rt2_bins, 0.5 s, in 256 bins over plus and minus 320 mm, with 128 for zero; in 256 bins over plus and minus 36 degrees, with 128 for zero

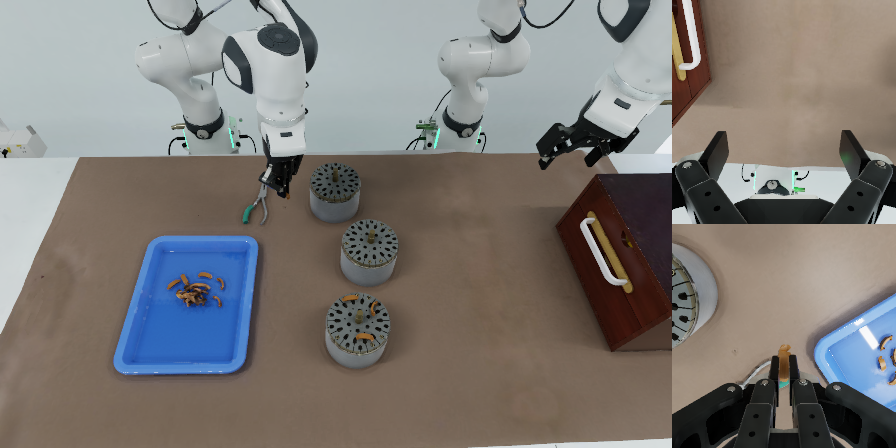R 433 -145 178, 6 -5 -100, 82 -56 8, 10. L 518 393 330, -14 0 -99, 4 -100 0, 88. Camera 1037 -77 865, -59 5 -80, 5 100 3

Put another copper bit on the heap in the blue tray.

0 169 92 113 131 132 89 255 128 128 128 128 128 128 0
